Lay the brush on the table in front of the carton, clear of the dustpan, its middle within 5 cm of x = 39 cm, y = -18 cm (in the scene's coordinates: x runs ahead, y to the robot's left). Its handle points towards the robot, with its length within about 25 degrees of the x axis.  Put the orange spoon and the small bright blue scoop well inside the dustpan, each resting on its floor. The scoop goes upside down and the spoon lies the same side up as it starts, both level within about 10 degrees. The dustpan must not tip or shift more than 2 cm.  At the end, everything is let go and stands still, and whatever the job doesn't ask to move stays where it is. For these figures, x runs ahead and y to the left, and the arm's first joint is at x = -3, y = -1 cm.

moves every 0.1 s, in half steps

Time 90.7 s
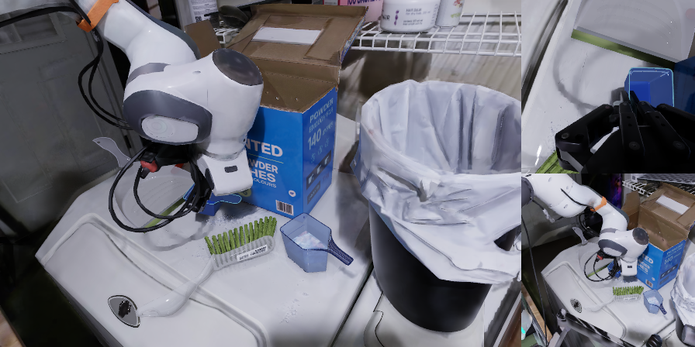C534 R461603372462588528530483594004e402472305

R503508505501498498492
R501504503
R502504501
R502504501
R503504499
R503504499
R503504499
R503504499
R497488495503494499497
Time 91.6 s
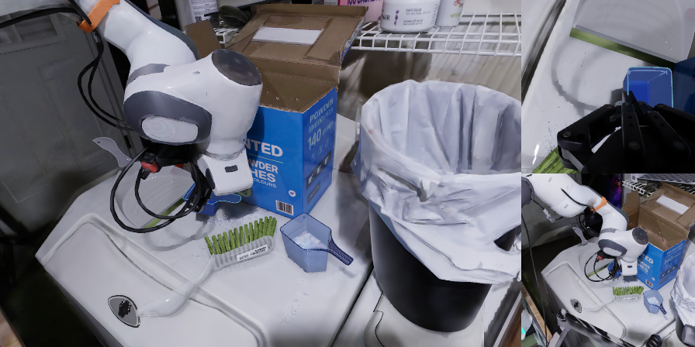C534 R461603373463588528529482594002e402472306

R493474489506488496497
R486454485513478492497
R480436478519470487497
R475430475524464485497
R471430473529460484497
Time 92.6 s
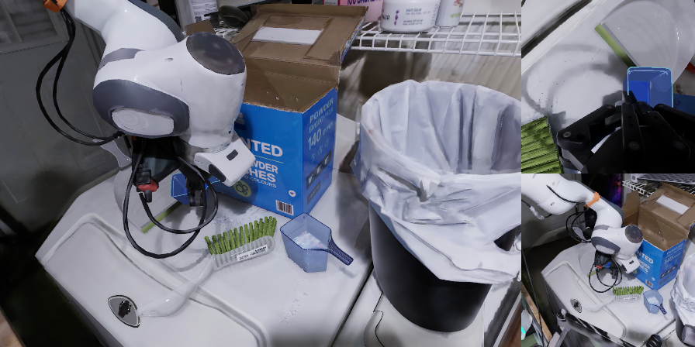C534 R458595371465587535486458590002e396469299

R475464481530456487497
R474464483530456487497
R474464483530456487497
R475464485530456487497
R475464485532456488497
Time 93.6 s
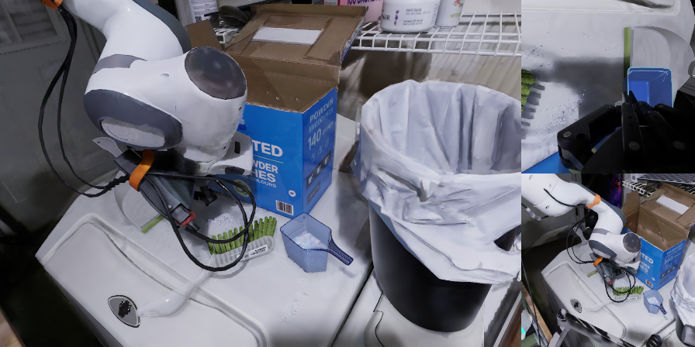C534 R455593370461581543434442549002e395468297

R480470489532456486497
R480472491532454486497
R482474492532454488497
R482476492530454487497
R485478493530454487497
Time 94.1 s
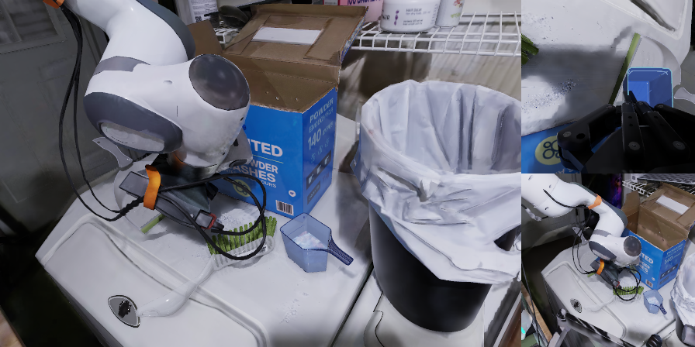C534 R453592370457578545417446515002e395468297

R489480496532454488497
R490482499531454489497
R494482500531454489497
R497482501531454489497
R499482502532454488497
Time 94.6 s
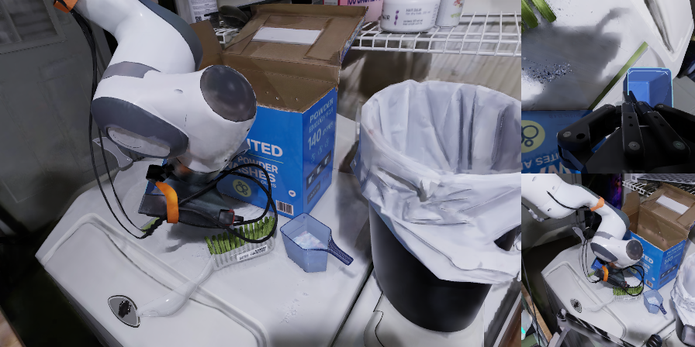C534 R450592370452575545413455482002e397469299

R499482502532454488497
R499484504532454488497
R497484503531454489497
R497486503531454489497
R499486504531454489497
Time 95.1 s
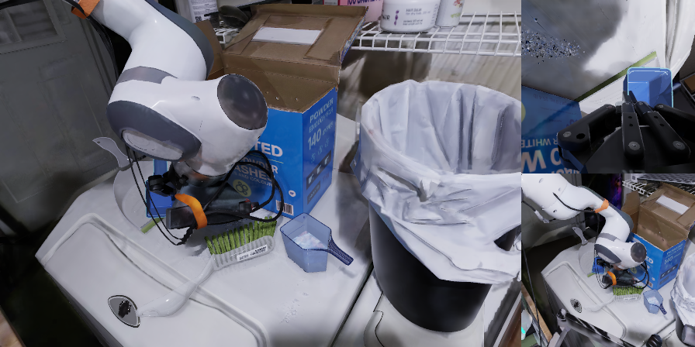C534 R450593371448573544417468454002e400470301

R499490502531452489497
R499492502531452489497
R499498502529454489497
R498504499527458490497
R499500497519468494497
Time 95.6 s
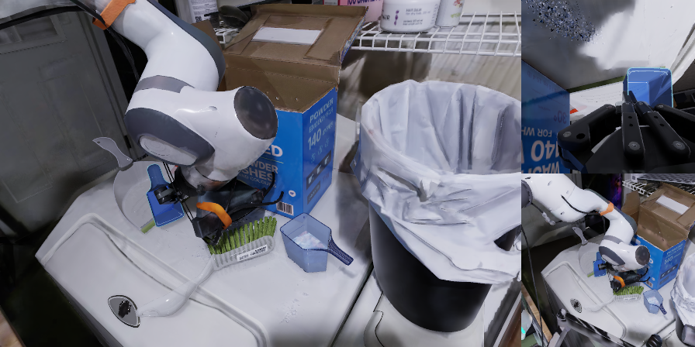C534 R449597372443571542431487429002e404472304

R499498496513476498497
R502494494508482501497
R502494494508486501497
R503494492508486501497
R501496492508486501497
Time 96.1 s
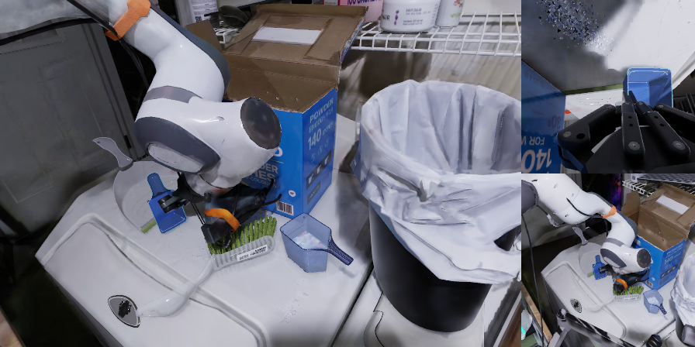C534 R449601372442570541437493423002e407474306

R502496494506488502497
R502494494506490502497
R502492494503492503497
R500492494503492503497
R500492494501494503497
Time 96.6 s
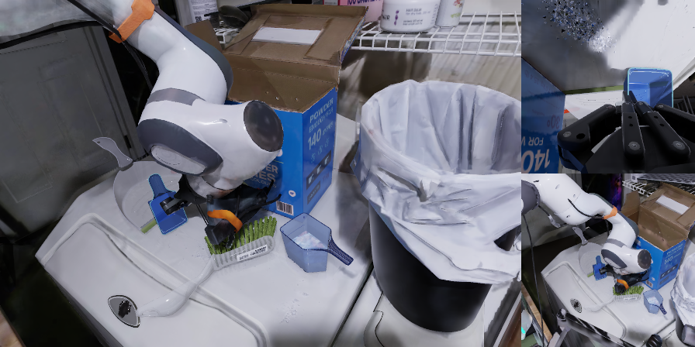C534 R449601372442570541439495421002e407475306

R500492494501494503497
R500492494501494503497
R500490494501494503497
R500492494
R500490494
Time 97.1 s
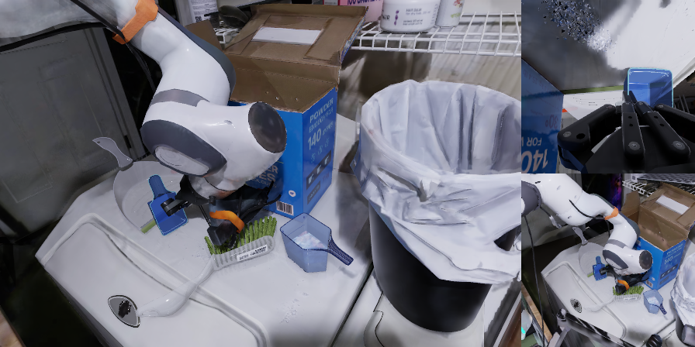C534 R449601372440569540441495420002e408475306

R501490498
R500492500
R499494502
R497496501
R498496499
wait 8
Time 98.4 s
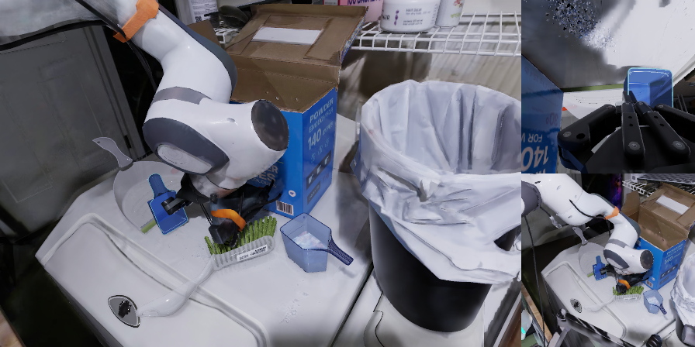C534 R449600372440569540441495419002e409475306

hold
hold
hold
hold
hold
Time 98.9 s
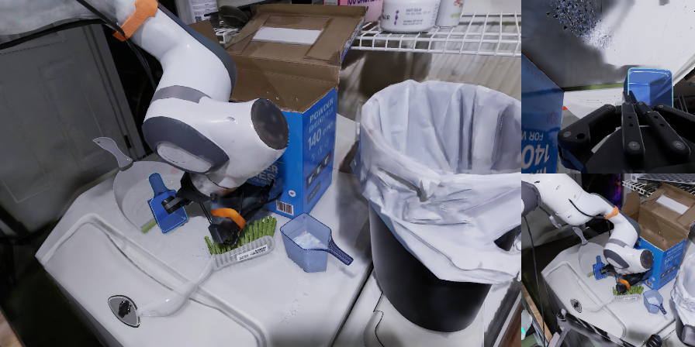C534 R449600372440569540441495419002e408475306

R496506499
R498510499
R498510499
R500508500
R502508501500500500527
R504506501500500500527
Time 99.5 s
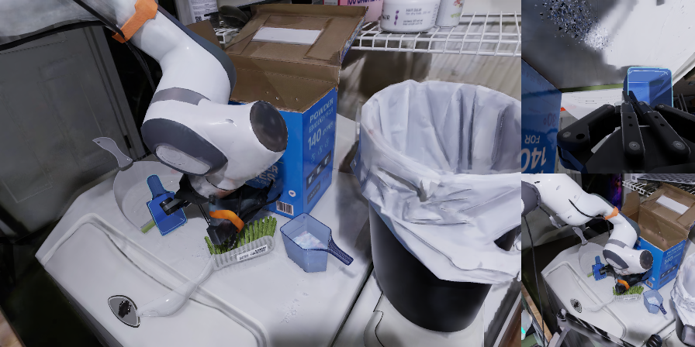C534 R449600371439569540441494419008e408475306

R504506501500500500526
R504506501500500500516
R504506501500500500507
R504506501
R504506501
R504506501
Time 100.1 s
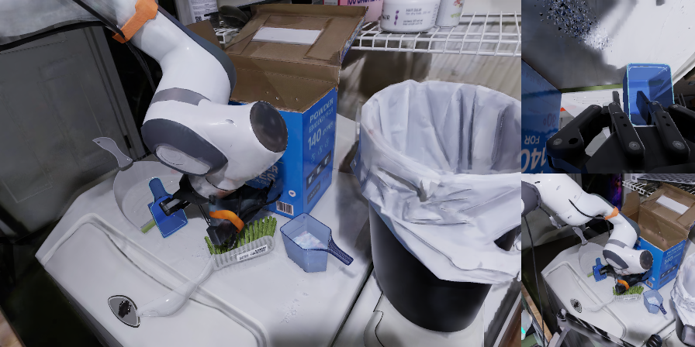C534 R448600371439569539441494419030e408475306

R504506501
R504504501
R505502504
R505500504
R518484496498502493500
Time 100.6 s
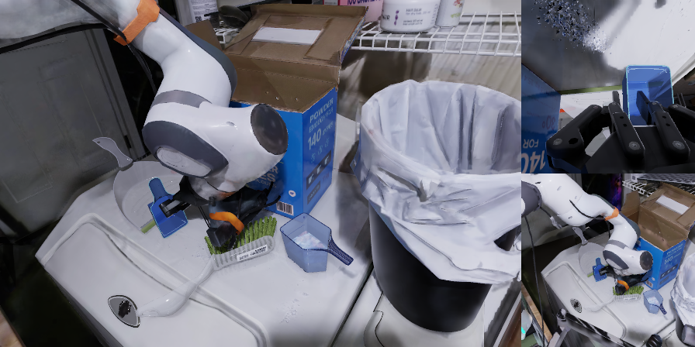C534 R449601371439569539441494419030e408475306

R532470486495504490500
R538456475489506482511
R538444464483508475511
R517440462478512465529
R494442462474514459520
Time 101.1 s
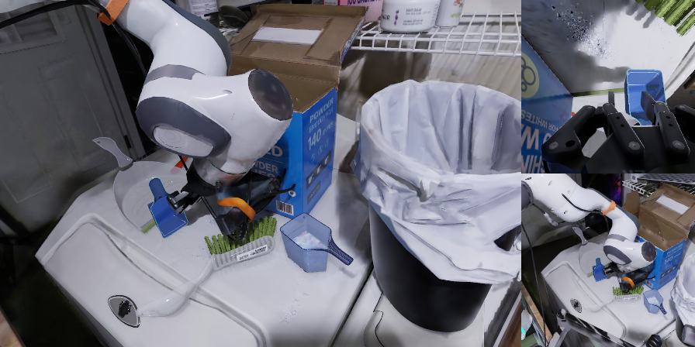C534 R457596368447577537438495421041e405473303

R470452464471514456534
R453460469469514454525
R448468478467512453523
R449472483467510453514
R453478488467508453510
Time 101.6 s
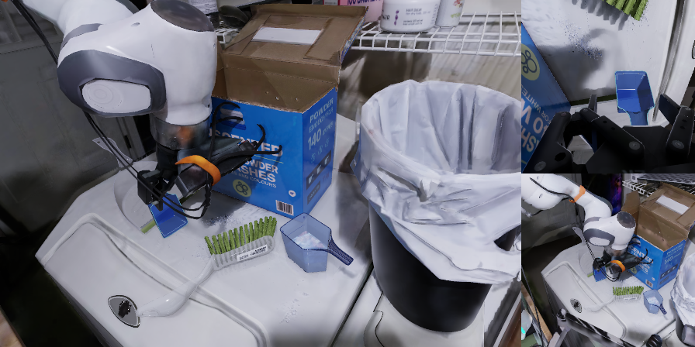C534 R454590364474595520432497426084e386466293

R458482494467506455500
R463488498465506454500
R467492504465504454500
R473496506465504454500
R475500506466502457500
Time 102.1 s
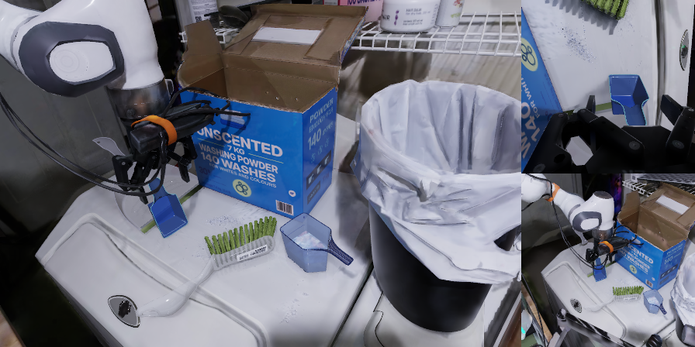C534 R449588365501600495431497428088e377465291

R482504504466502457500
R485508501466502457500
R491514497465504459500
R491518495463504460500
R497524495463504460500
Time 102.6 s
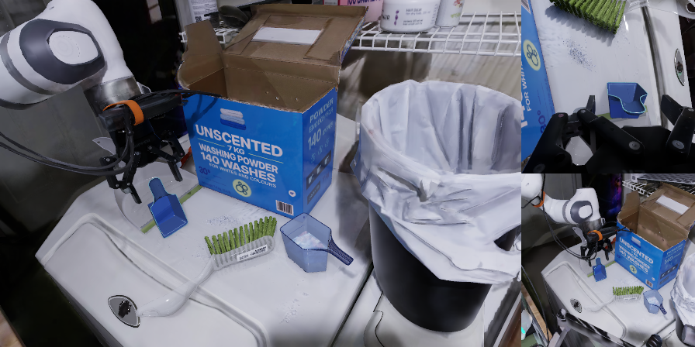C534 R446590365527593474431500427088e376466296

R503524499461504459500
R505528504463504460500
R506528506464504462500
R503524510474504472500
R502522511477504475500
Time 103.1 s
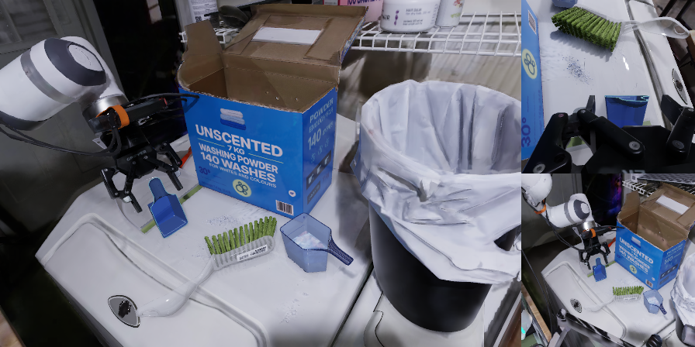C534 R447594364546577455431499428088e384468305

R501518509479504476500
R501516509477502473500
R499512510482502479500
R497514509482500479500
R497512509481500476500
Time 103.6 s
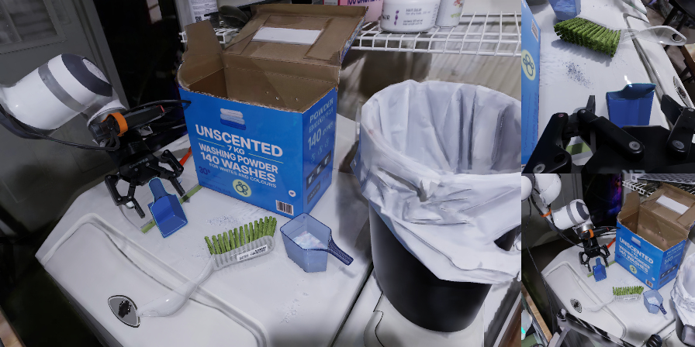C534 R447597364554565446430498428088e391472314

R497508508484500480500
R495506509490500486500
R497502509495502490500
R499496508498502493500
R500492506498500493500
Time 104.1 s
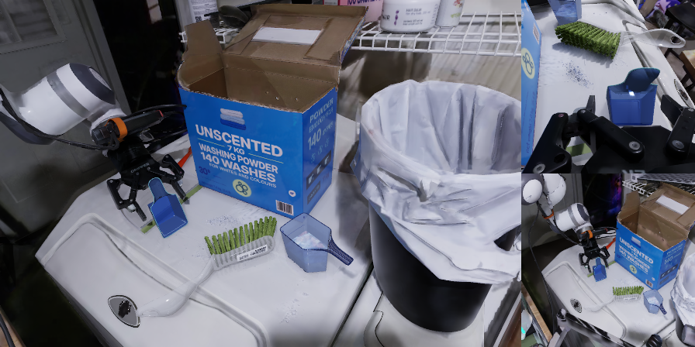C534 R447599364557559443430498429088e395475319

R498492506500500494500
R497494503
R495498503
hold
hold
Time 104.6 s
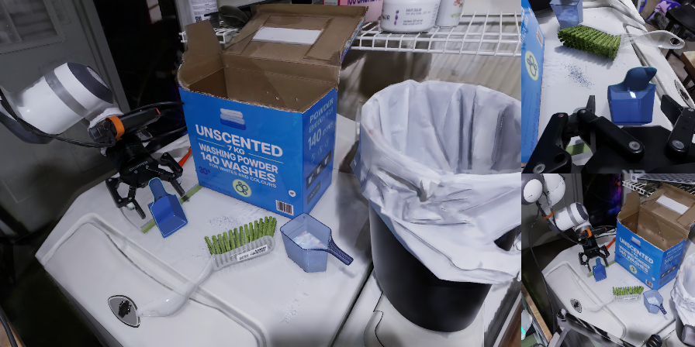C534 R447598365558557443430500429088e394475319

hold
hold
hold
R501500498500500500460
R501500498500500500460
R501500498500500500460
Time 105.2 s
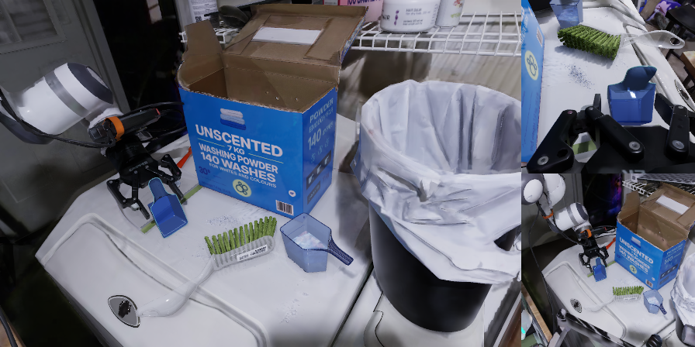C534 R447598365558557443430500429069e395475319

R501500498500500500460
R501500498500500500460
R501500498500500500460
R501500498500500500460
R501500498500500500460
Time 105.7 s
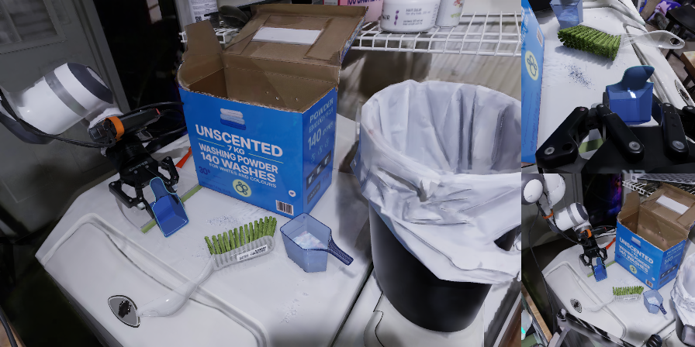C534 R447598365558557443430500429055e394474319

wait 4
R500494500504500506490
R497488501511500512490
R495476503520502522490
R490466505531502532490
R486454504538502538490
R485446501542500539490
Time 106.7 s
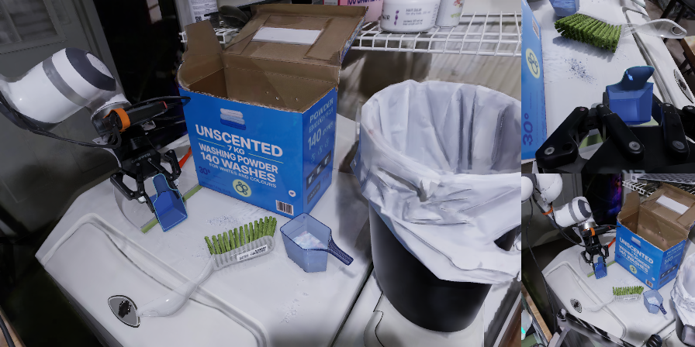C534 R447596367548571449427499431055e391471312

R483448501544500538490
R480452502547500537490
R479462506547502535490
R480468510547504535490
R480474514550506534490
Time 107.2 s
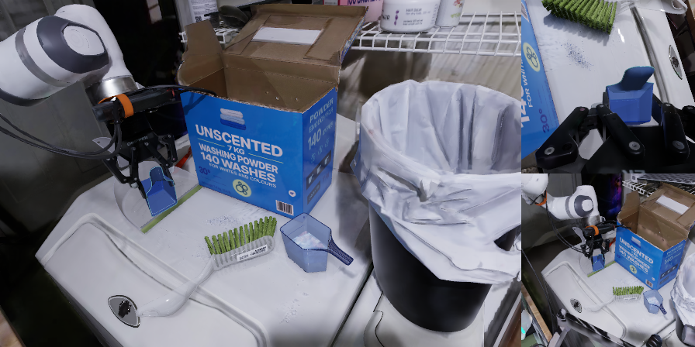C534 R443589369526591468424499435055e380466300

R483480520550508532490
R483482524551508530490
R483484526550510527490
R481486530550510527490
R480488533550512526490
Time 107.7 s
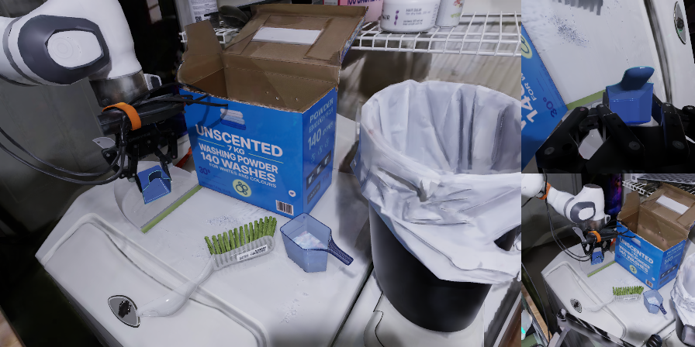C534 R440588374504600492418499442055e376465294

R480490535551514524490
R481492538551516524490
R483494538552518522490
R485494539550518519490
R487498540549522517490
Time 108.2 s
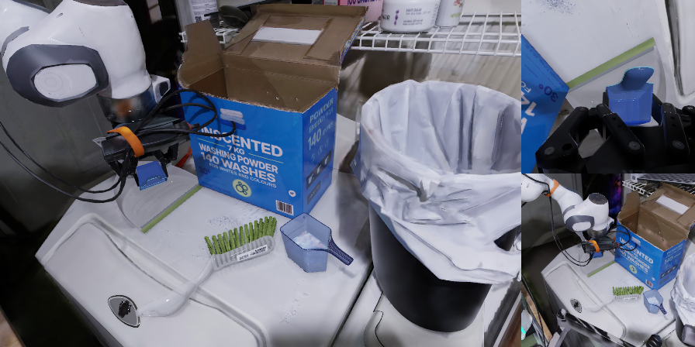C534 R437589380488598518413498452055e376465292

R488500540548526514490
R492508542547530512490
R497514541544534508490
R502526543540538505490
R507534542535540501490
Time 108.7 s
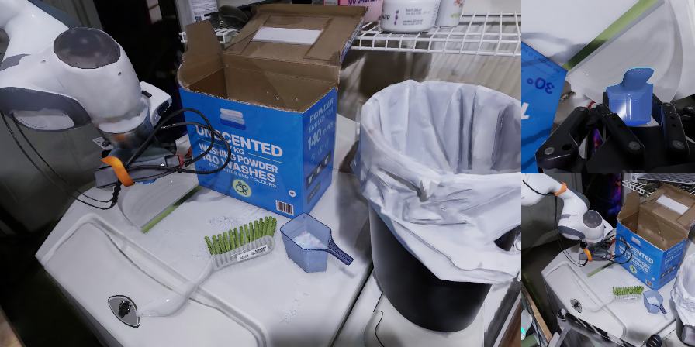C534 R432591390483585550404498472055e378465292

R510542539530540500490
R512544532524536498490
R515540524516530495490
R520536515510520495490
R525530513504514493490
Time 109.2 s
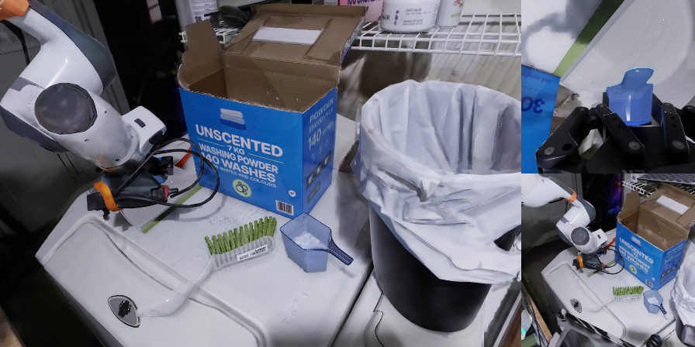C534 R430598396491576564401496490055e382466298

R527526509503508492490
R525524506501506492490
R523522506499506491490
R521522505499506491490
R521522505499506491490
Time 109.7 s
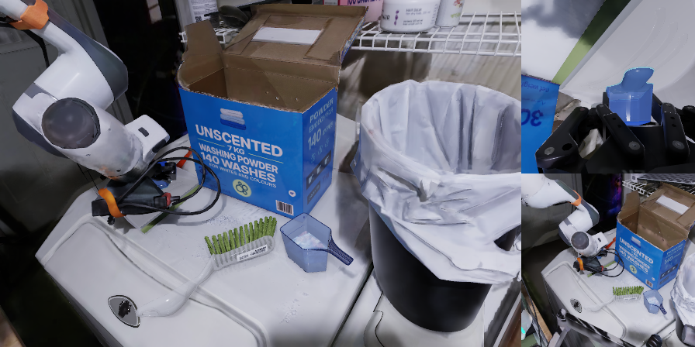C534 R431602398492575566400496492055e385467302

R520518503499504491490
R522512499499504491490
R522508499499504491490
R520502496499504491490
R520502496499504491490
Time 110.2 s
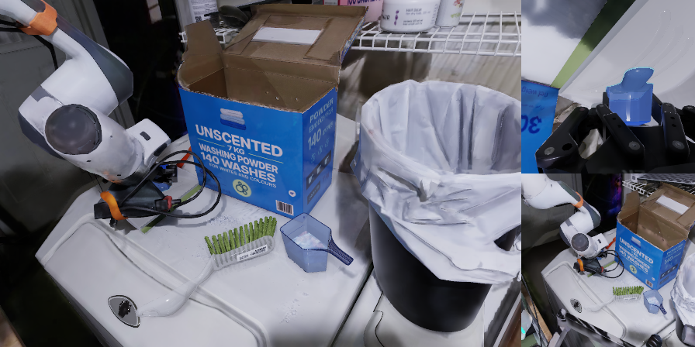C534 R431604398493575566400496493055e386468304

R520502496497504490490
R516502497498502493490
R511502498
R507502498
R504502499
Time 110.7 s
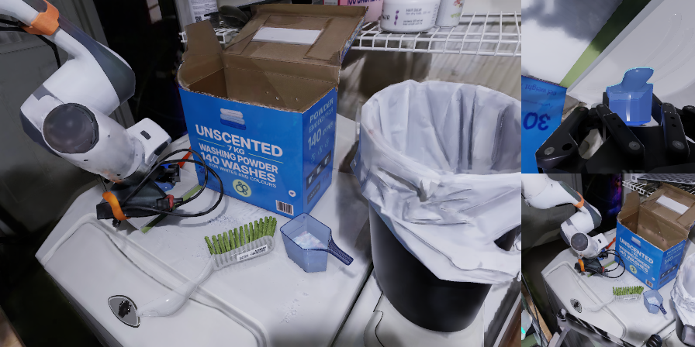C534 R433604398496575566400500494055e387468305

hold
hold
hold
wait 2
R498498499500500500523
R498498499500500500523
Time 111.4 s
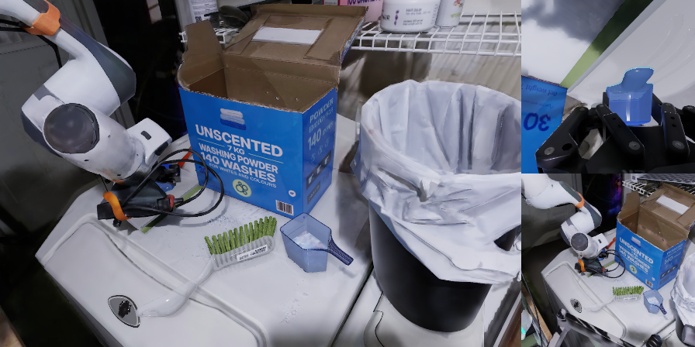C534 R433604398496576565400500494058e387468305

R498498499500500500523
R498498499500500500517
R498498499500500500507
hold
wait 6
R497484495494496498500
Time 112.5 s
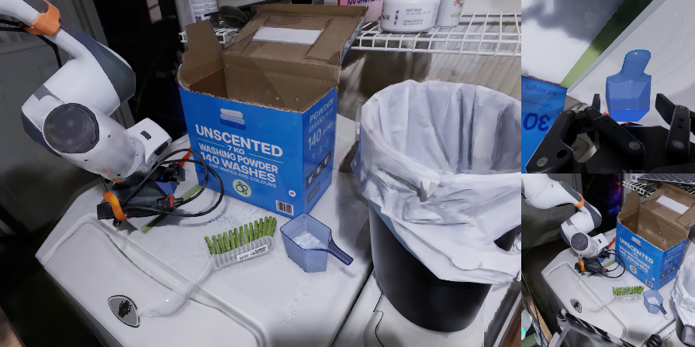C534 R433604398496576565400500494077e387468305

R495468490488490498500
R489444482480482497500
R487446483484484499500
R479434476480482497500
R476452471484486499500
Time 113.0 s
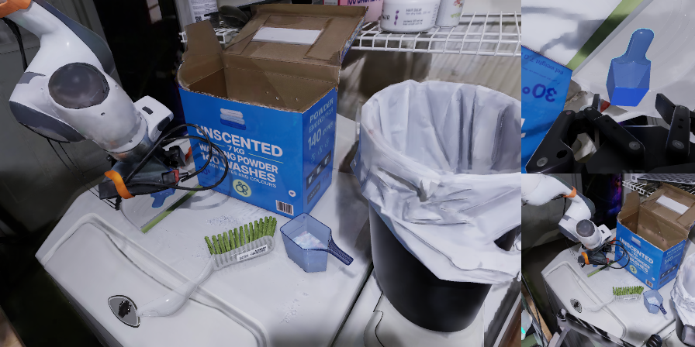C534 R434596398493582557401502484077e383466299

R470448475475486500500
R469462479478490501500
R465452486468490502500
R463454502460498501494
R464454518449504500494
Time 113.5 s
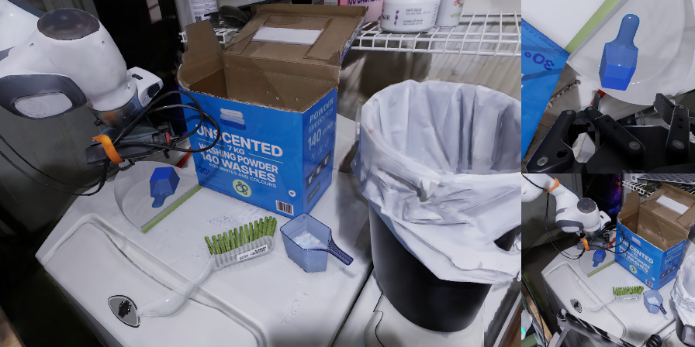C534 R430586399493590542403503477073e378465294

R469456540446514498491
R476464551444518498500
R493480563446526498491
R509496573446532498495
R532520579453538501490
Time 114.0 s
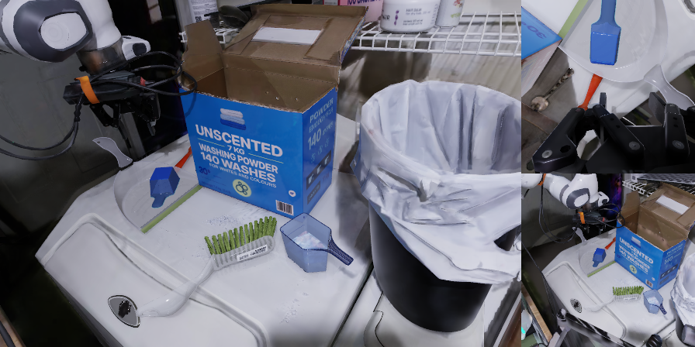C534 R423577411500599516401502487061e379466300

R548538584461542504494
R554546571469538504495
R560554565477538505495
R559556556482536504495
R555550548484532503495
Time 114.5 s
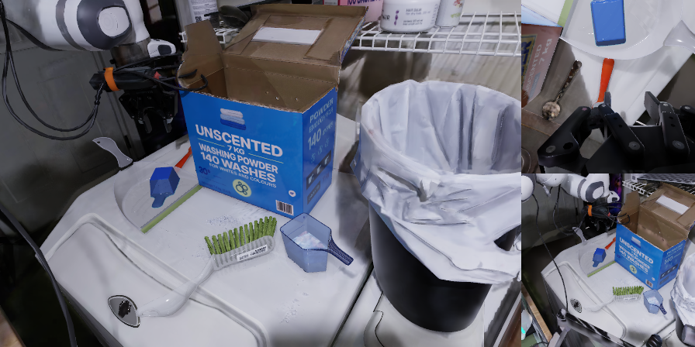C534 R430582426500600506400500509051e392473316

R551546536487528502500
R540534520487520500500
R534530512487518500500
R530524506487516500500
R530522504487516500500
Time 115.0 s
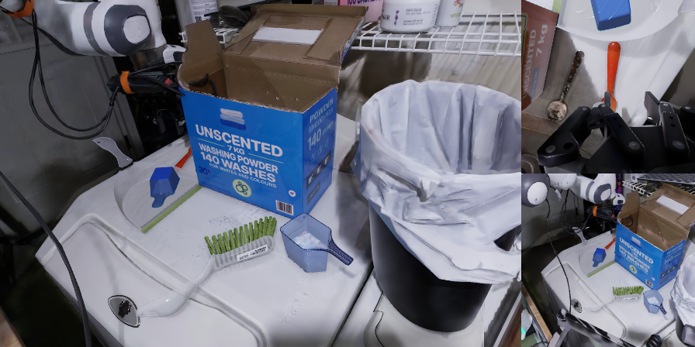C534 R434587432499600506402498520051e398478323

R530522500486514497500
R528524497486512497500
R527524496486512497500
R527524496487512500500
R527524494487512500500
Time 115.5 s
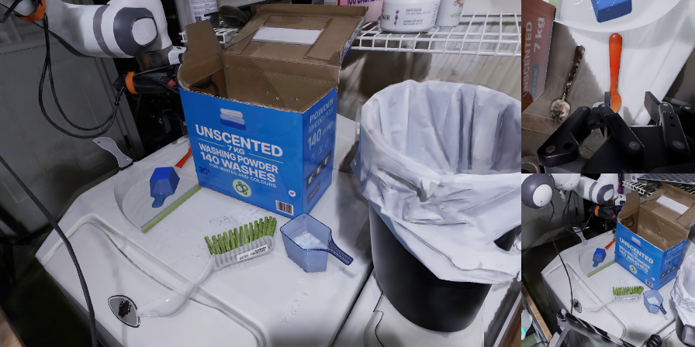C534 R437588436499600505403498525051e400480326

R525520489488508498500
R520518486488506498500
R517514482486504497500
R515514482486504497500
R515512480488504498500
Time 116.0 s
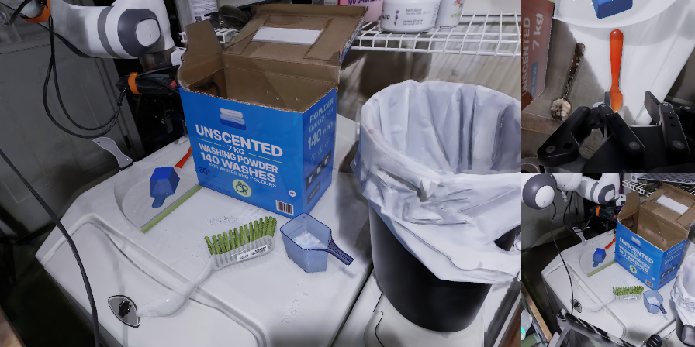C534 R437589437499600505404498526051e401481327

R517514480488504498500
R515512482490504499500
R510508489492502499500
R504504495
hold
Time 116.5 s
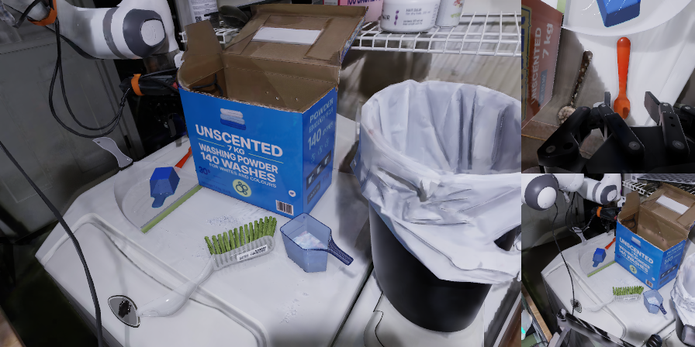C534 R440591434500600499404500528051e401482328

hold
hold
hold
hold
hold
R500522500500500500490
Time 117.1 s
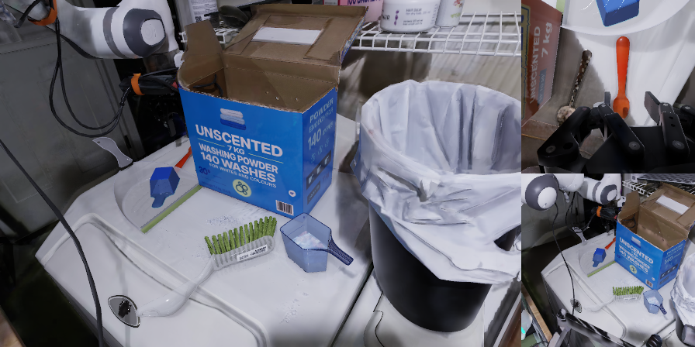C534 R439591434500600499404500528050e402483329

R501544504500498500490
R501562504502498501486
R501568509503498499494
R501564511504498499495
R501552511
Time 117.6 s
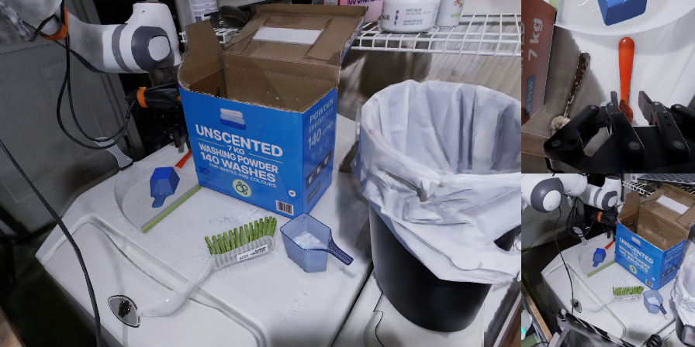C534 R439600434499600497404500527035e404485332

R501540511
R501532509507500498500
R501526509507500498500
R500524506505500497500
R500524506
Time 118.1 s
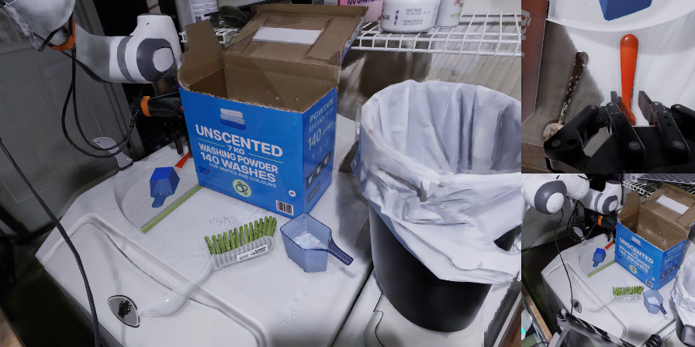C534 R440605434499600497404500527035e405488333

R500526506
R500522506507500498500
R500516506507500498500
R501510504507500498500
R499506504
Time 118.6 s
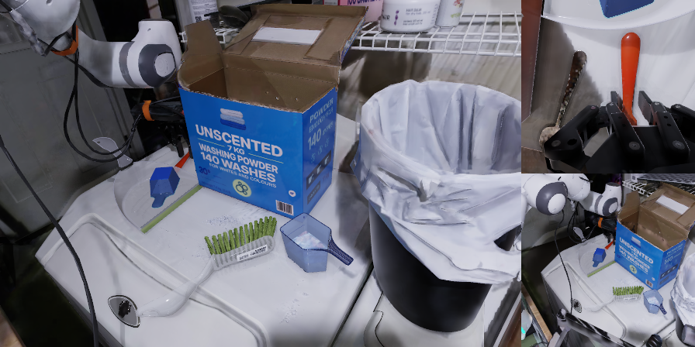C534 R440608435499600497404500527035e405489334

R499504504
R499504502
R498504499
R499502497
R499500496
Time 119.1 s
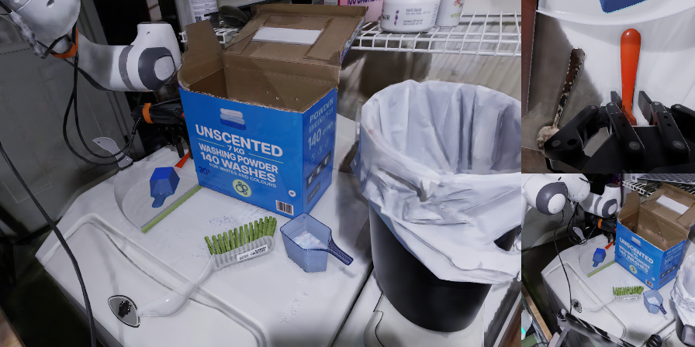C534 R439609436500600500404500526035e405489334

R499496496
R499496496
R499496496
R499496496
R501496496
